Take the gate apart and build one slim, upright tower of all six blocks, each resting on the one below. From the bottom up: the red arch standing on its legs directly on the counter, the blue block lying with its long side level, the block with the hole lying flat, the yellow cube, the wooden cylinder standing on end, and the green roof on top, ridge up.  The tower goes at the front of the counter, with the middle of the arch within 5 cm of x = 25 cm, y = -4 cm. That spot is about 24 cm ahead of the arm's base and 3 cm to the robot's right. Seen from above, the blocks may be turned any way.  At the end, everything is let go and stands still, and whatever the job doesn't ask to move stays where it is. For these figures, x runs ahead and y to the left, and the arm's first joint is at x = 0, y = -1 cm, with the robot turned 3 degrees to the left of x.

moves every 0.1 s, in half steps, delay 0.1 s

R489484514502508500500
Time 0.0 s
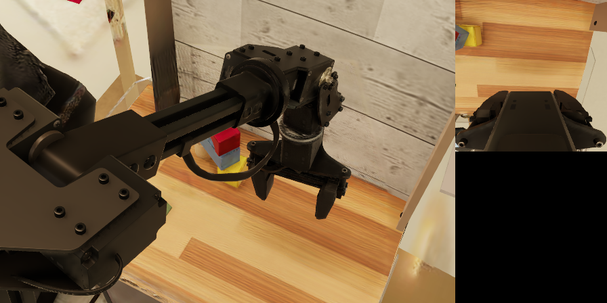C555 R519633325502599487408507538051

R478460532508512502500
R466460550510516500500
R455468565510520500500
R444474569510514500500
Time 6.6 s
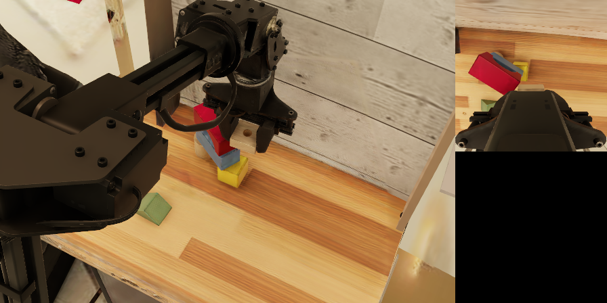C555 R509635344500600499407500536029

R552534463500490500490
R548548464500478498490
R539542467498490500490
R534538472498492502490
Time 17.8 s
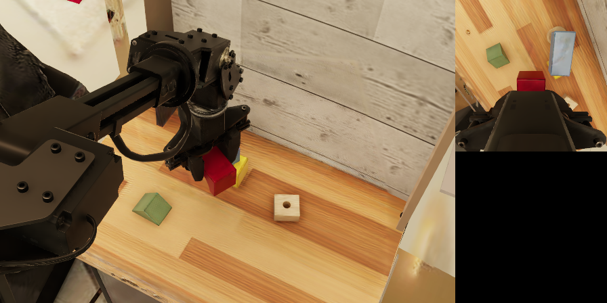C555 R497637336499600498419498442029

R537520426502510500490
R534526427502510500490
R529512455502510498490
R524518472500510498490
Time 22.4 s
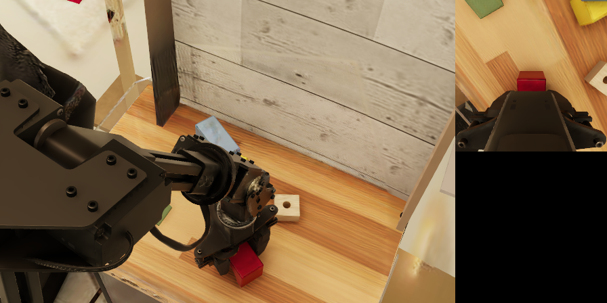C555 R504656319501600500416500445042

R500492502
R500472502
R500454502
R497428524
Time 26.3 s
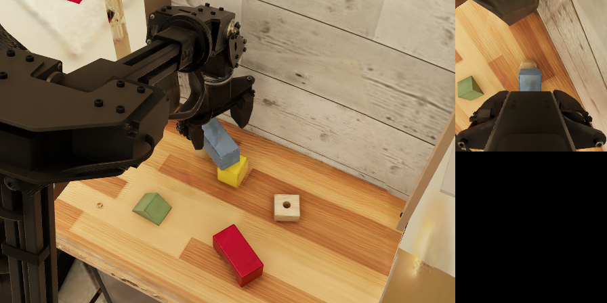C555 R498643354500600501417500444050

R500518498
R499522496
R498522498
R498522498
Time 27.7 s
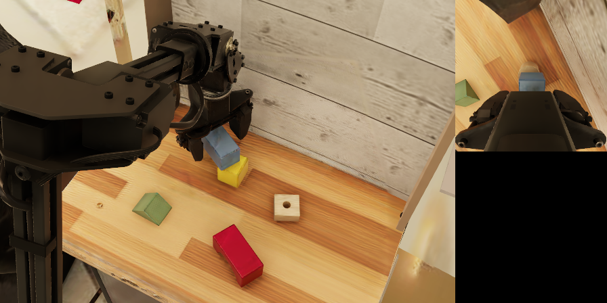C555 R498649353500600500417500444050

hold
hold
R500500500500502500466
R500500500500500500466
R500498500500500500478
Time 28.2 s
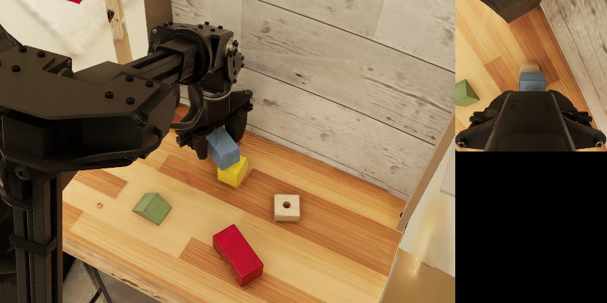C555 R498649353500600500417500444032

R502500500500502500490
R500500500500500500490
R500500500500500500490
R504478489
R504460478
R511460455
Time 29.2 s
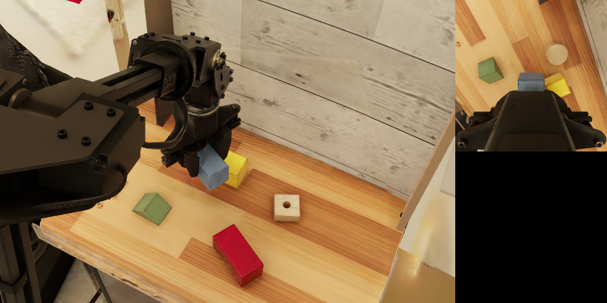C555 R495643341499600497421498439027

R546484421502512498490
R534486448504510499490
R533494453504510499490
R532498451502508498490
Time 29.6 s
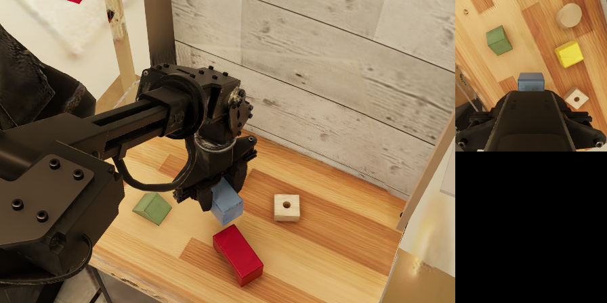C555 R499642331499600498420498440027

R532498449500510500490
R530498459502510498490
R527498464502510498490
R523504474502510498490
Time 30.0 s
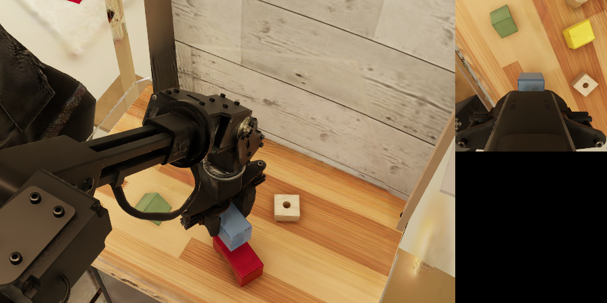C555 R501642324499600498420498440027

R522508482502508498490
R519510485502508500490
R519512485502508500490
R519512483500508500490
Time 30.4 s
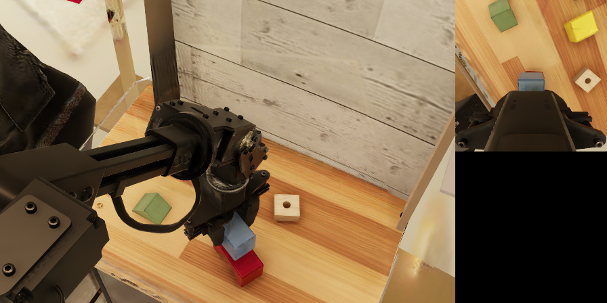C555 R502644322500600500420500440027

R518512483500508500490
R517508487500508500490
R517502487500508500490
R516498489500508500490
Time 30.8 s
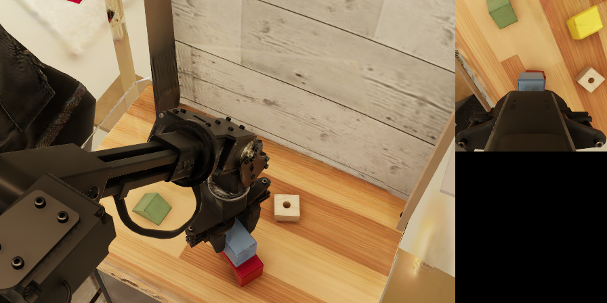C555 R502646321500600500420499440027

R518498489500508498490
R518498491500508498490
R516498491502508500490
R512498492502506500490
R509498496
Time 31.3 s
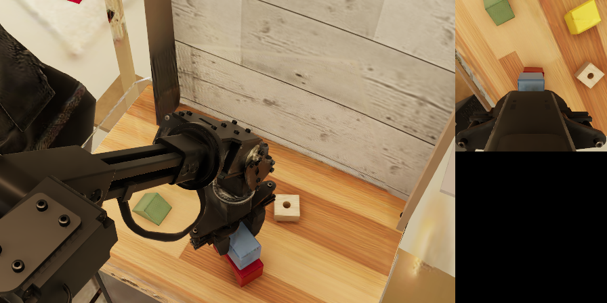C555 R503646320500600500419499442027

hold
hold
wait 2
R496504501500502500490
R491508502500506500490
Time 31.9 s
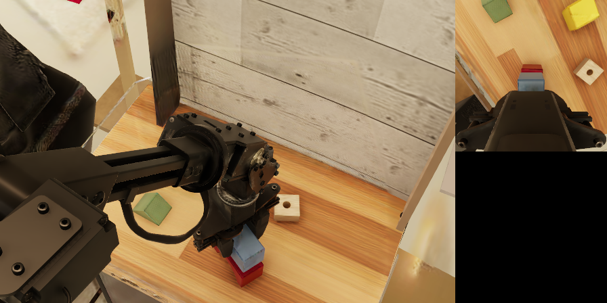C555 R504646320500600500418500443027

R489510504
R489514504
R489516504
R489516502
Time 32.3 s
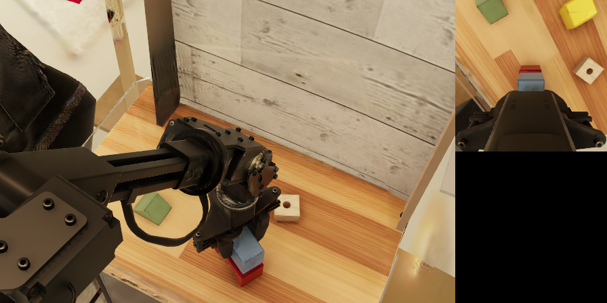C555 R505647320501600501416501446027

R489514502
R489510504
R491506504
R491504502
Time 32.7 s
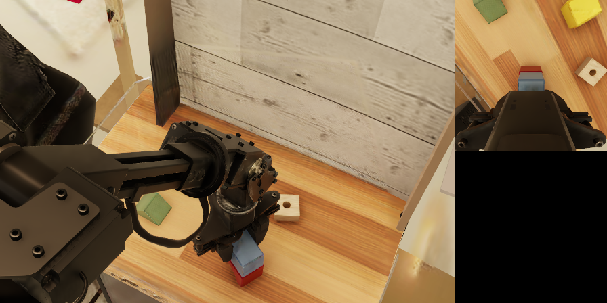C555 R505649320501600501416501446027

R489504504
R489504504
R489504502
R494504501
R500500500
R500500500
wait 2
R498498500500500500525
R498494500500500500525
R500494500500500500517
R500492502
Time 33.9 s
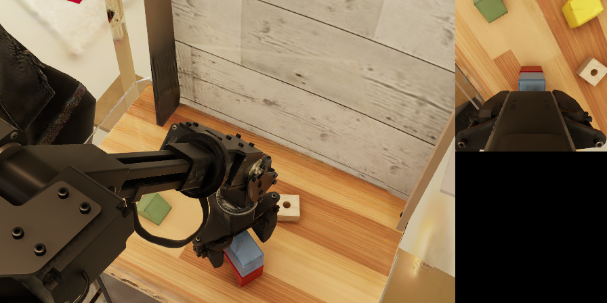C555 R504649319500600500416501446048

R500472502
R502452502
R507428505
R513408515505504497500
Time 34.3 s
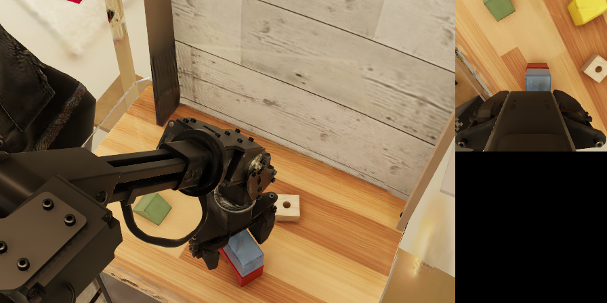C555 R503647318498600497416497446050

R529442532505518495500
R543486543505530495500
R543516543500534498500
R541528540498534500500
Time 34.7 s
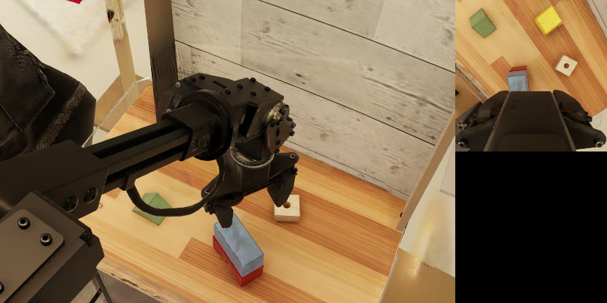C555 R508637325500600500409500459050

R543532539500534500500
R544532537500534500500
R531520520500522498500
R526520513500520498500
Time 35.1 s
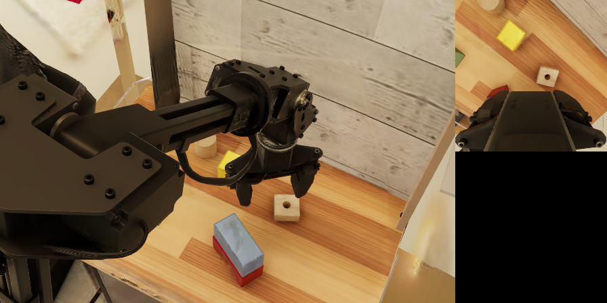C555 R514643333499600499402499479050

R528520512500522498500
R528522512500520498500
R525516509500518498500
R520512502500514498500
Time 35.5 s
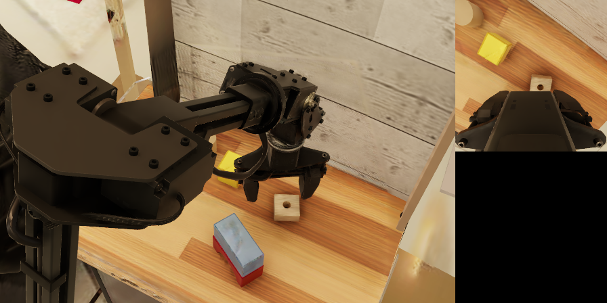C555 R516648336499600498400499491050

R516510499502510498500
R515510497502508498500
R515510497502510498500
R515510497502510498500
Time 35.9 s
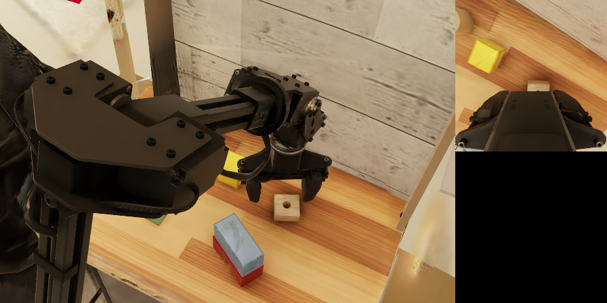C555 R517651337499600499400499496050

R513510494500510498500
R513504494500508498500
R513498496
R513494494
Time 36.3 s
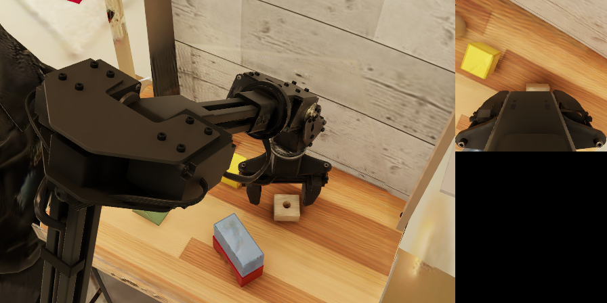C555 R518653337499600499400499499050

R513494494
R515494497
R515494497
R511496496
R507496497
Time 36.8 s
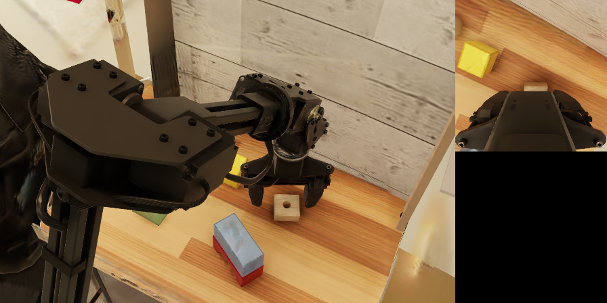C555 R518653337499600499400499500050

R502498498
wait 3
R501506496
R502514492
R501510494
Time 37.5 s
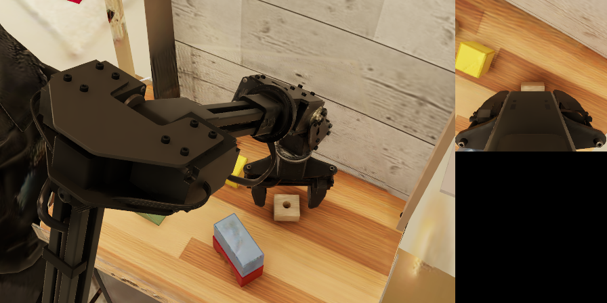C555 R519653337500600500400500501050

R499512496
R496518497
R496520497
R497520495
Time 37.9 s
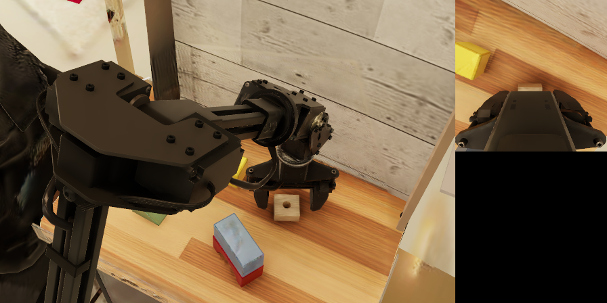C555 R520655337501600501400501502050

R497516495
R494512497
R498506498
R498504498
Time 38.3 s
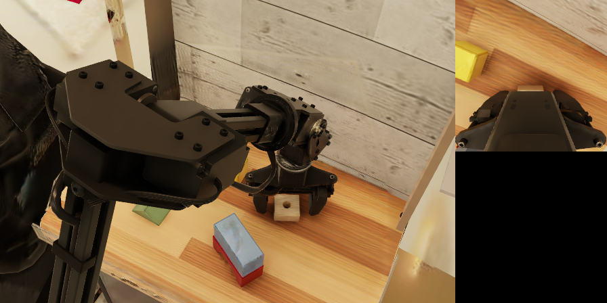C555 R520657337501600501400501502050

R498504498
R496504497
hold
hold
hold
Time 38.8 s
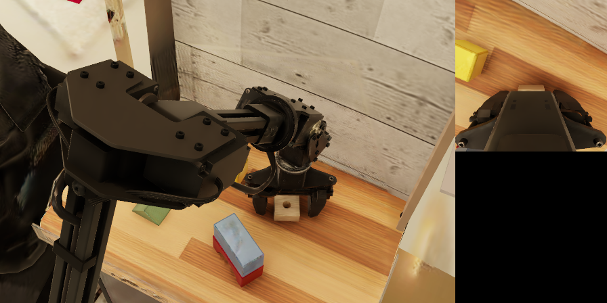C555 R520658336500600500400500502050

hold
R500502500500500502468
R502500500500500500468
R500500500500500500481
R500498502500500500490
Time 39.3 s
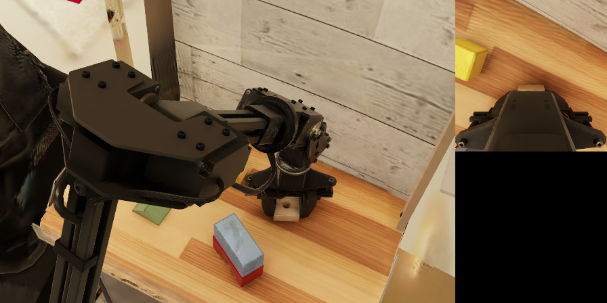C555 R520658336500600500400500502029

R500498502500500500490
R500498500500500500490
R500472500502496500490
R498446500500492500490
R489414492500480500490
R480392486502468498490
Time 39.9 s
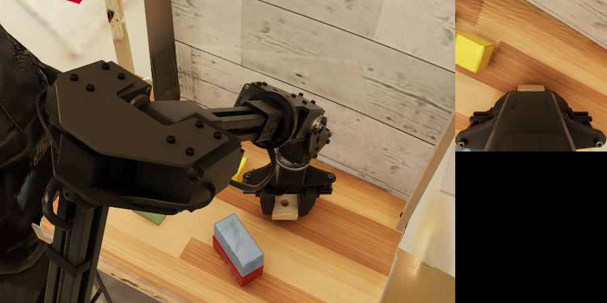C555 R519653335498600498400498497029

R461398468505466497490
R442414450502466498490
R442454450500472500490
R453482467504478499490
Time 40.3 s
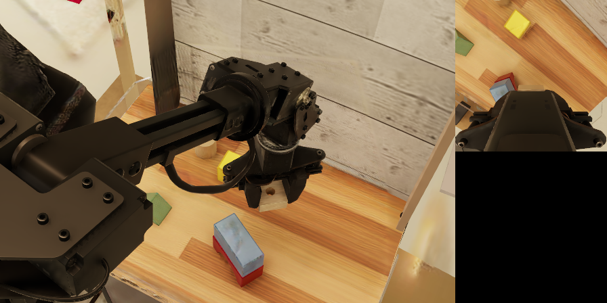C555 R512636327499600499403498477029

R460500476502482498490
R467502481500484498490
R475498491502486498490
R484504499502490498490
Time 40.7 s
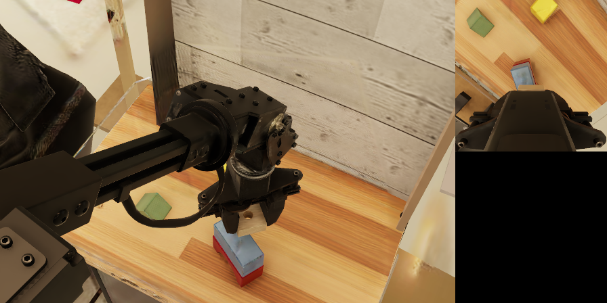C555 R507636320498600499405498470029

R489510504502492498490
R489514504500490500490
R487516504500490500490
R487516504500492500490
